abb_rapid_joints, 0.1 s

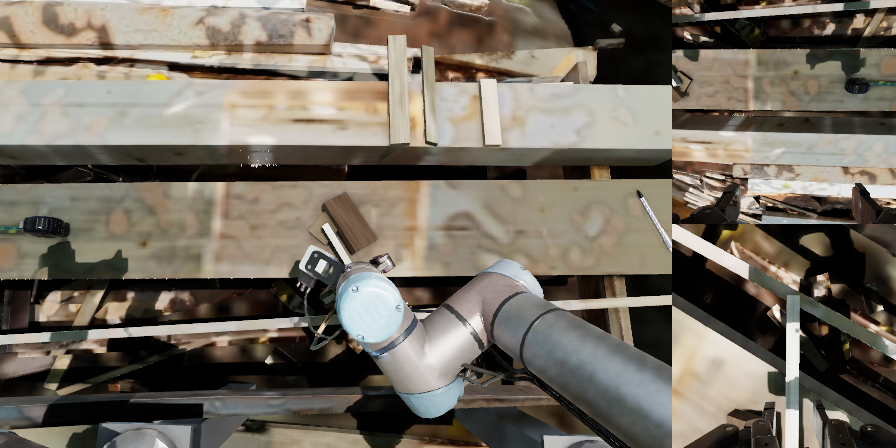R joints 128 -69 124 -157 -97 5, 350 23 753, 24 3 -97, -53 84 -10, 33. L joints 73 -126 111 -102 -83 -16, 371 446 1173, 48 -1 -88, -2 100 -2, 88. Camera 261 47 1548, 23 2 -97, 2 -100 -1
T_ROB_R: MoveAbsJ [128.4,-68.7,124.4,-157.2,-96.9,5.5], vmax, fine, tool0;
T_ROB_R: g_MoveTo 33.5;
T_ROB_L: MoveAbsJ [72.9,-126.4,111.4,-102.1,-82.6,-15.9], vmax, fine, tool0;
T_ROB_L: g_MoveTo 87.6;

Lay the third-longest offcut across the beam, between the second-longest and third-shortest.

T_ROB_R: MoveAbsJ [128.2,-67.0,124.3,-158.9,-96.9,5.3], vmax, fine, tool0;
T_ROB_R: g_MoveTo 32.7;
